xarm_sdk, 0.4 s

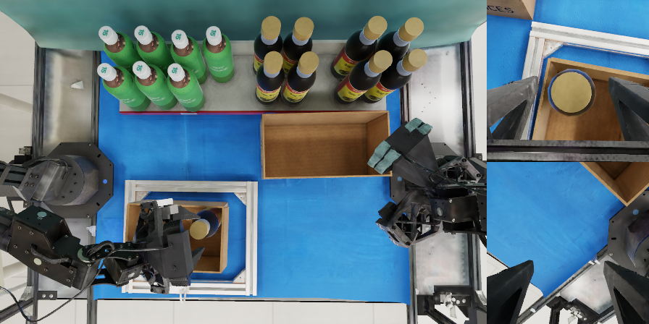R -27 -255 330, 0 5 -100, 67 -74 -4, 54. L -101 104 278, 8 -59 -81, -99 -16 1, 54. Camera 3 2 870, 6 2 -100, 0 -100 -2
right.set_servo_cartesian([-26.5, -255.1, 329.9, -177.8, -1.9, 42.3])
right.set_gripper_position(763)
left.set_servo_cartesian([-100.7, 103.9, 278.1, 179.1, -36.3, -80.5])
left.set_gripper_position(758)

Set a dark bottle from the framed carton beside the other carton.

right.set_servo_cartesian([-28.8, -259.1, 321.2, -179.7, -0.2, 41.8])
right.set_gripper_position(766)
left.set_servo_cartesian([-99.2, 105.7, 271.3, 179.7, -36.0, -81.0])
left.set_gripper_position(766)
